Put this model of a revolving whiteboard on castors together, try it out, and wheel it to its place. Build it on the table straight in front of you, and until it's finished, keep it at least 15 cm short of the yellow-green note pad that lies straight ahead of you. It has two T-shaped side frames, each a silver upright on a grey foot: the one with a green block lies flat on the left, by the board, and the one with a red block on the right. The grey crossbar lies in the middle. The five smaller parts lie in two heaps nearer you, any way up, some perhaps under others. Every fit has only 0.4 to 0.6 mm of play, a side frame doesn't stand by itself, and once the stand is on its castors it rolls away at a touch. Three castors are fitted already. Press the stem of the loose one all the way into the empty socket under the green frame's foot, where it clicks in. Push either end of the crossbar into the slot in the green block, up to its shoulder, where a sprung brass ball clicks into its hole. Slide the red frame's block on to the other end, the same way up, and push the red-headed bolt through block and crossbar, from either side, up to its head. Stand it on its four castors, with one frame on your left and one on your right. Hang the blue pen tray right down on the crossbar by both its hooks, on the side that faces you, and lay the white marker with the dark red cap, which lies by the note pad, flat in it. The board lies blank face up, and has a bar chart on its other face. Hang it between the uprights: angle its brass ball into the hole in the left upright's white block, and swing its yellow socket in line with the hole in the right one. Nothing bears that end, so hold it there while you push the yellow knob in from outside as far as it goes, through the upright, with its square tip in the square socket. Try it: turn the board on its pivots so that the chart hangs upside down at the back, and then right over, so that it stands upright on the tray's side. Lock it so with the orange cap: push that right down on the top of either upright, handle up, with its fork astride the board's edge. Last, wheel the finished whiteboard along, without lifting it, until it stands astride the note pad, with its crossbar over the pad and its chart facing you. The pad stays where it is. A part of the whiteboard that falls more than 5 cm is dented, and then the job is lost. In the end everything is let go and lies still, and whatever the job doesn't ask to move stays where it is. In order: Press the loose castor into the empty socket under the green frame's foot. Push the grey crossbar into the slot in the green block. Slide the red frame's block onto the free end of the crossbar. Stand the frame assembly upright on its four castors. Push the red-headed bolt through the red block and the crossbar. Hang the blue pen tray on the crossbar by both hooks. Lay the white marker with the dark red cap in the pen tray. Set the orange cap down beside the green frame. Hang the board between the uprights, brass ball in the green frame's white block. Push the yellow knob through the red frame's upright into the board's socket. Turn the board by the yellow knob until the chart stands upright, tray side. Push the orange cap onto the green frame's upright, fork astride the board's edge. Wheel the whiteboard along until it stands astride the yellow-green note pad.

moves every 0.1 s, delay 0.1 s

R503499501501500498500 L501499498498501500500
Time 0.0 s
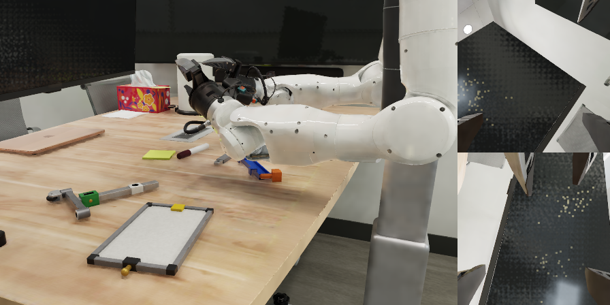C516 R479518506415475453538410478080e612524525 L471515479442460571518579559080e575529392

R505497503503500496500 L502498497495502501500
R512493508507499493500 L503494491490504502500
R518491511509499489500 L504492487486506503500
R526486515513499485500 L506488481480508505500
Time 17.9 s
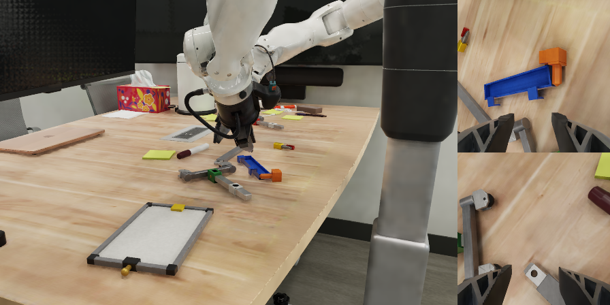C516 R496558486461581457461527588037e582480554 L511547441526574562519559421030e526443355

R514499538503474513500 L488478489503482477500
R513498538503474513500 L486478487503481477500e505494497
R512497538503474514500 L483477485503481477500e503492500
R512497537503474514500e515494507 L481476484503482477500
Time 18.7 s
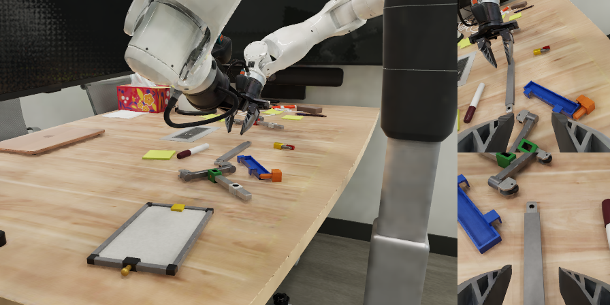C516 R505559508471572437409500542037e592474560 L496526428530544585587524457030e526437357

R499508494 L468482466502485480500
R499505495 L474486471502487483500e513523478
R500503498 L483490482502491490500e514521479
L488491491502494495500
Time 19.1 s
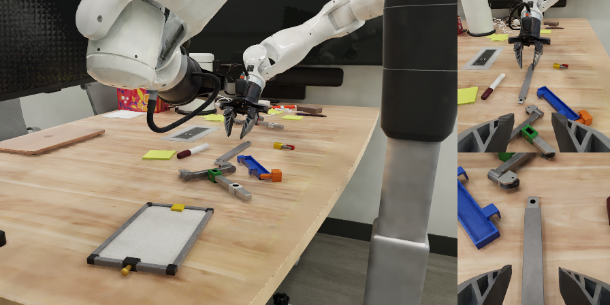C516 R505561506472572437408500540037e591475560 L486521416523535591597501475030e528442353

L493494497
L497498499
hold
hold
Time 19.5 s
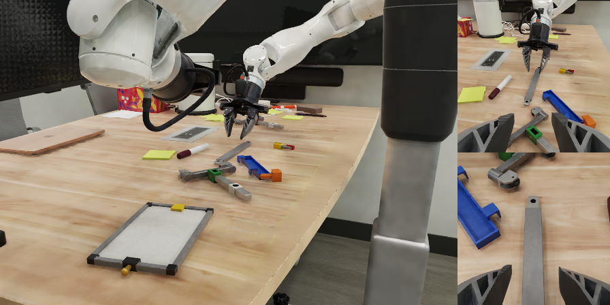C516 R505561506472572437408500540037e590475559 L485519415522534591597500477030e530444351

hold
R499504496500500500505
R497508492500500500505
R495515486
R494519482
R495518482
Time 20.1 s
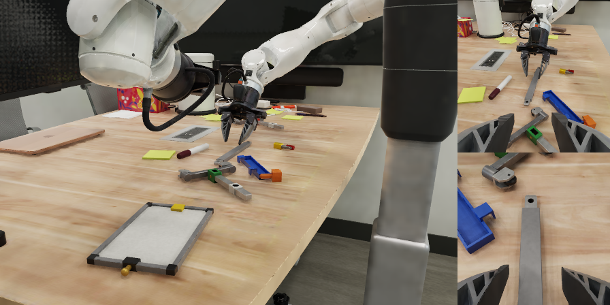C516 R503566502472572437409500541042e587478557 L485519415522534591597500477030e530444351

R496515485
R497511489
R498508491
R498505494
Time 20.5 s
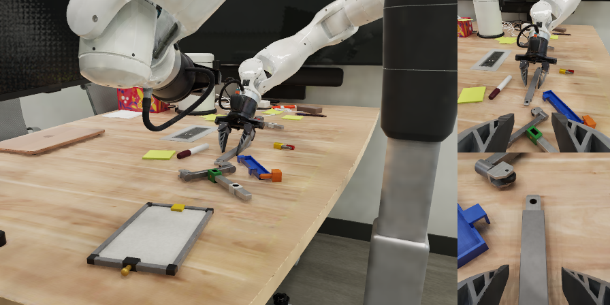C516 R501571497472572437409500540042e584481555 L485519415522534591597500477030e530444351

R499503496
R500502498
hold
hold
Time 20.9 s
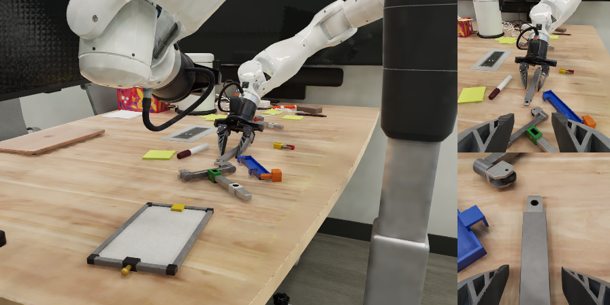C516 R501572496472572437408500540042e583482554 L485519415522534591597500477030e530444351

hold
hold
R500500500500500500460
R500500500500500500460
R500500500500500500474
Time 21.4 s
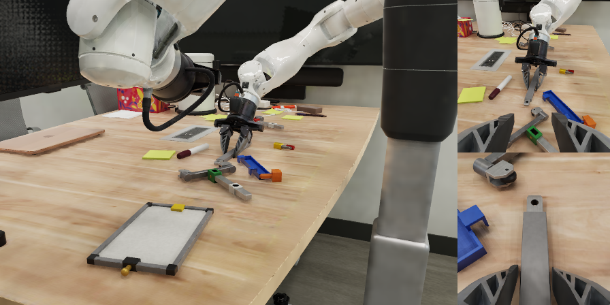C516 R501572496472572437408500540022e583482554 L485519415522534591597500477030e530444351

R500500500500500500480
R500500500500500500480
R500500500500500500480
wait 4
R500495500
R500491500
R499481500500499501490
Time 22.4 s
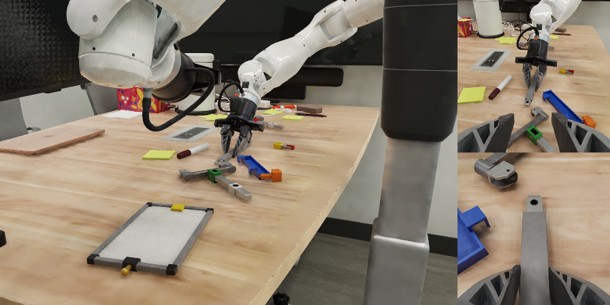C516 R502571496473573437408500540022e583481555 L485519415522534591597500477030e530444351

R498473501
R496472496504495508490
R495476492507490514490
R496482485509484518490
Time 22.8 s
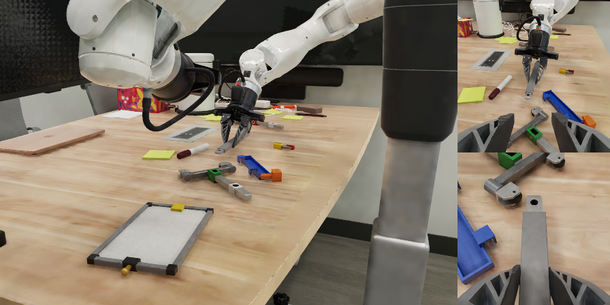C516 R501562494471573438406489532022e585477556 L485519415522534591597500477030e530444351

R496486483512482520490
R497487480512481521490
R496486479512480521490e498497500
R496487479513480521490e496497499
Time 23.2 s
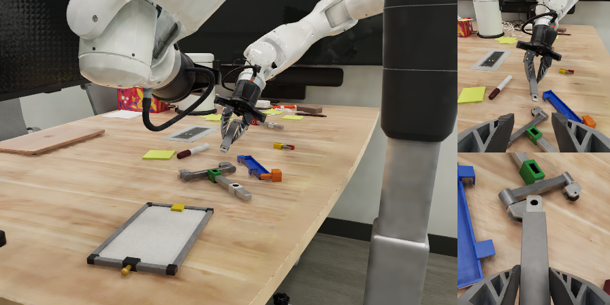C516 R499558487465575444410457500022e584473557 L485519415522534591597500477030e530444351

R496486477513480521490
R497487477514480519490
R495486477514480520490
R495486478515480520490
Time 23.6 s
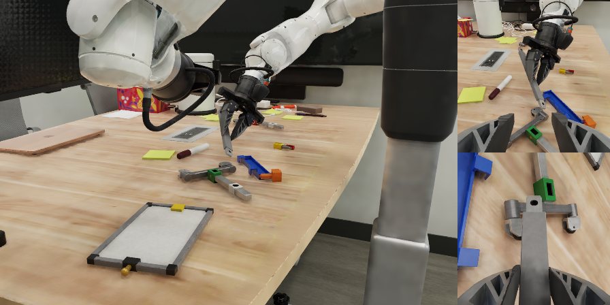C516 R497553479458574448432436464022e581471556 L485519415522534591597500477030e530444351

R496487478516480519490
R495486477516480519490
R496486477516480519490e487494493
R496486477516480518490e487493492
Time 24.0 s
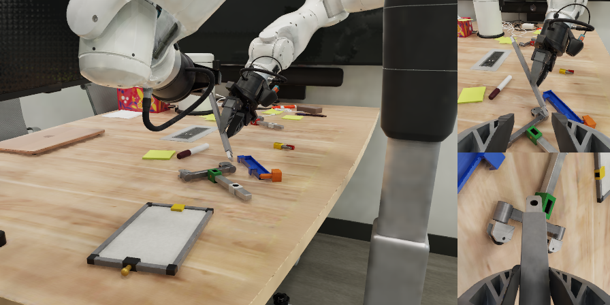C516 R496549471452574453466435432022e575467553 L485519415522534591597500477030e530444351

R496487477517481517490
R496487478518481517490
R496486477518480518490
R495486477519480517490
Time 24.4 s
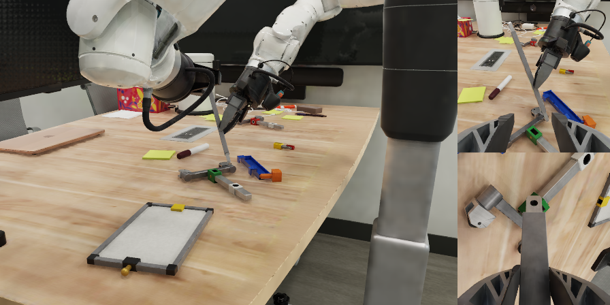C516 R494545462446572458503451413022e569462548 L485519415522534591597500477030e530444351

R496486477519480516490
R496486476519480517490e482485481
R496487477520481516490e482485479
R498492479517484513490
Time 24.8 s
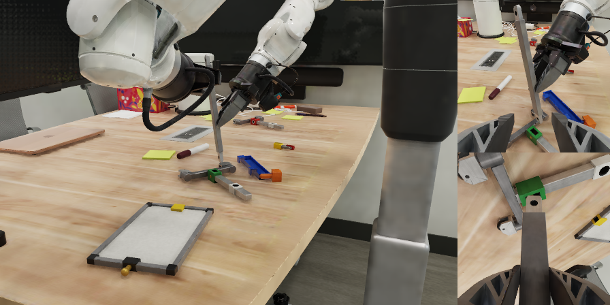C516 R492541454440571463536483408022e561456540 L485519415522534591597500477030e530444351

R498495482515486512490
R500504489509491507490
R500508493503496503490
R499508499
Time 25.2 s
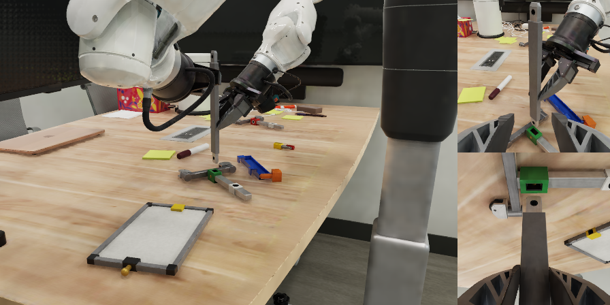C516 R492541450437569464549500413022e557453535 L485519415522534591597500477030e530444351

R500506499
R500502500
hold
hold
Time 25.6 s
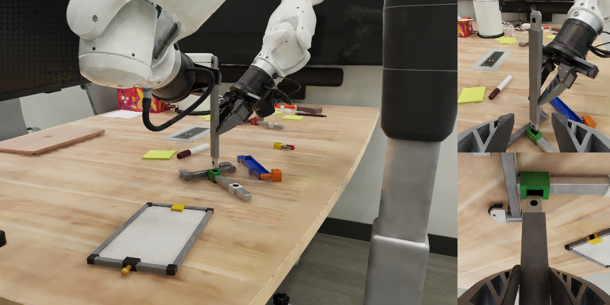C516 R492543450437569464549500413022e556455534 L485519415522534591597500477030e530444351

hold
R499501499500500500490
R499503498501500499490
R500505499
R500506499
R500506500
R500506499
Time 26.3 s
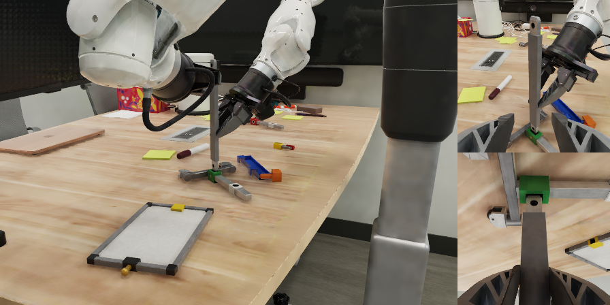C516 R492545449437570465549500413022e556456533 L485519415522534591597500477030e530444351

R500506499
R500505500
R500506500
R500507500
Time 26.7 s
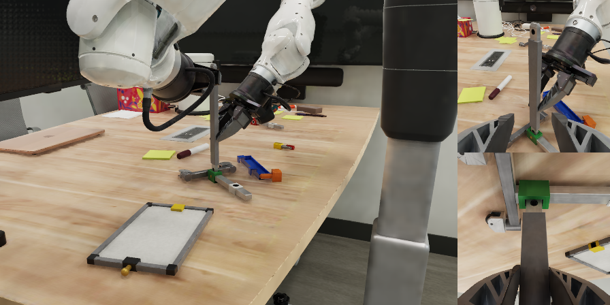C516 R492548449437570465549500413022e555457532 L485519415522534591597500477030e530444351

R500506500
R500506499
R500507500
R500506500
